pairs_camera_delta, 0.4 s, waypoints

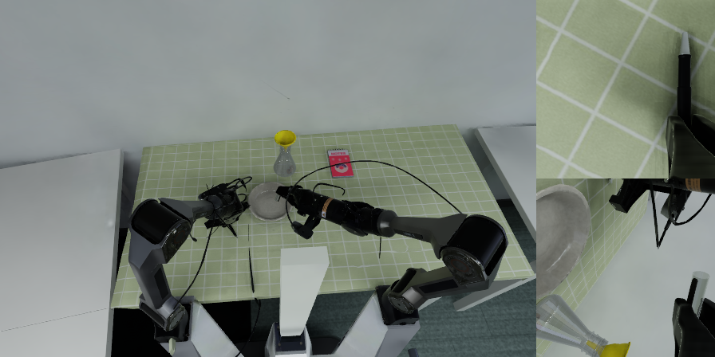R 39 38 868, -76 -26 59, -48 -39 -79, 9. L -136 131 1027, -17 29 94, 86 -43 28, 8. Camera 930, -3 -56 -82

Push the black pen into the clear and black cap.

R: position x=-2 y=-1 z=-2 rotation rx=+0.1 ry=-0.1 rz=+0.2 grip=-6 | L: position x=+1 y=+4 z=+2 rotation rx=-0.4 ry=+0.5 rz=+0.4 grip=-7
